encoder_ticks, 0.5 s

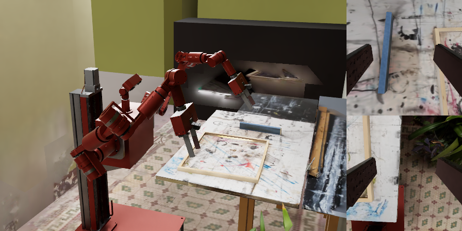R joints 37 71 17 -57 93 119 42, 484 -292 160, 31 0 -95, -1 -100 0, 71. L joints -70 76 57 -72 -143 65 -27, 617 331 162, 57 -2 -82, -3 -100 0, 70. Torso joints 360. Base. Head 5 45. Camera 849 -1618 804, -30 89 -34, 95 32 0
2467,2860,2244,1399,3106,3402,2528,71,1255,2918,2694,1227,423,2788,1745,70,360,0,0,2048,2101,2557

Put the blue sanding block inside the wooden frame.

2467,2860,2244,1399,3106,3402,2528,70,1389,2827,2505,1246,600,2873,1727,71,360,0,0,2048,2100,2556
